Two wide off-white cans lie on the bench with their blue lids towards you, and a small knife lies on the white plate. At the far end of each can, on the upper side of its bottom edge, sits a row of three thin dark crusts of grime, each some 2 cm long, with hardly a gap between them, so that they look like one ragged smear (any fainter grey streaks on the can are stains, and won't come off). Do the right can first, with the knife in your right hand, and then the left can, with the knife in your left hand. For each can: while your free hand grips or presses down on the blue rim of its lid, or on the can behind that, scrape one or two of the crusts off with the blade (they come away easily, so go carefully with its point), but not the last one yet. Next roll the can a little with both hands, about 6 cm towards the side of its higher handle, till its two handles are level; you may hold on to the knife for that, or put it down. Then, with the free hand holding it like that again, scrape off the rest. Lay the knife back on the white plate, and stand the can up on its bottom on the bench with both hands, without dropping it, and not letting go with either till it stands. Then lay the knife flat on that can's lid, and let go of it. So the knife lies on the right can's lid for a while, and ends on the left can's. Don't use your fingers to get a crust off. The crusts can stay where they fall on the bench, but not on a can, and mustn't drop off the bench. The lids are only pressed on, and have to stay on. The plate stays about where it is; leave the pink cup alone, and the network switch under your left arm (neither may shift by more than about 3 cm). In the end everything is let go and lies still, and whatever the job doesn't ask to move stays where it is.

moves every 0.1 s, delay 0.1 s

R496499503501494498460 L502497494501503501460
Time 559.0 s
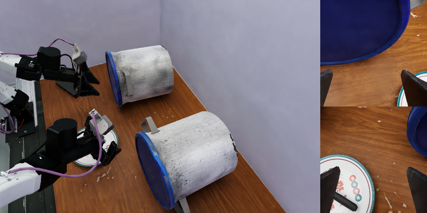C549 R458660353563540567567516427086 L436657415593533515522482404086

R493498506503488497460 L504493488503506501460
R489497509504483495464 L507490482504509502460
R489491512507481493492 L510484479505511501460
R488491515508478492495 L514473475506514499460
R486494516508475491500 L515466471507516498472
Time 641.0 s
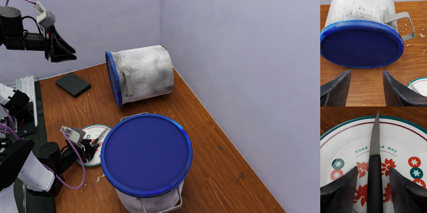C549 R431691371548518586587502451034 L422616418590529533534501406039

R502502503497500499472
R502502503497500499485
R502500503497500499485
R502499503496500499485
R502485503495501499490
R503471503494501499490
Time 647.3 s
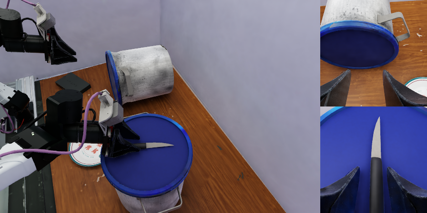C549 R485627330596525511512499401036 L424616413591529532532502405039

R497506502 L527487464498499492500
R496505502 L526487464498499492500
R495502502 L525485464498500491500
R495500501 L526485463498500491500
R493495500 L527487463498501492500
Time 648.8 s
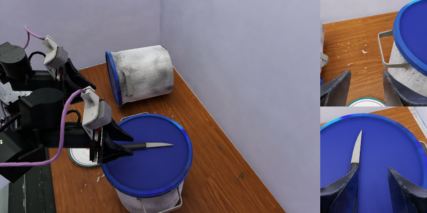C549 R483614318596522514514501401037 L452613365597519517517502401039

R497511465496490505500 L525494458500503495500
R497512466496490505500 L525496458500504496500
R497511468497489505500 L525497458500504496500
R498510468497490504500 L527500462500503497500
R498508470497491504500 L528503466
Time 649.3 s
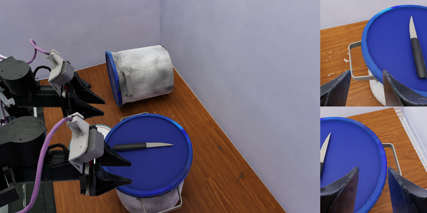C549 R483610299596522515515501401037 L461613349598516512512502401039

R500508474498491504500 L530508469501501499500
R501509477498491504500 L531510471
R503512484499492505500 L532511473
R503512491499492505500 L529512476
R503511498500492504500 L525513480
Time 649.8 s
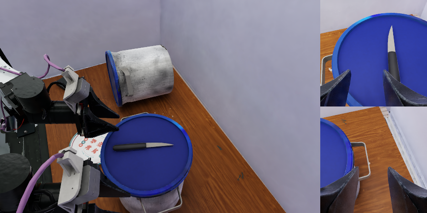C549 R485609283596524513514499401037 L473615338598514511511501401039

R502509503500492503500 L516510488
R502508506500493502500 L513510490
R501507509500494502500 L511509491
R501507509501495502500 L512508490
R501507507501496502500 L512511491502500502500
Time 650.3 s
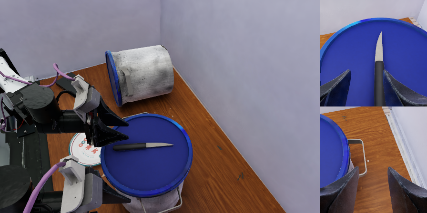C549 R485610281595525517517499402037 L479616333599513511511500401039

R501507507501496502500 L510514492503500503500
R501506506501497502500 L509513493503500503500
R501505504 L507512494502500503500
R501505502 L505508496502500502500
R500504501 L504504497501500501500
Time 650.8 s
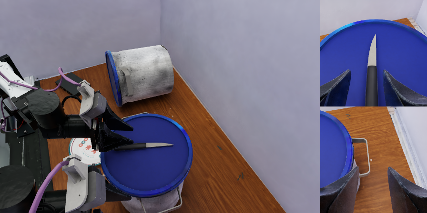C549 R485611283594526520521500402037 L482617330598514511511500401039

R500503500 L503504498
R500502500 L503505498
L502508498
L503509498
L503510498
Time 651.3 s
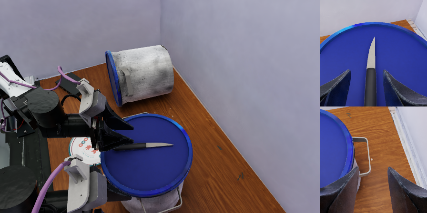C549 R485611283594527520521500402037 L482616330599513511511500401039

L503510499
L502509499
L501506499
L500502500
hold
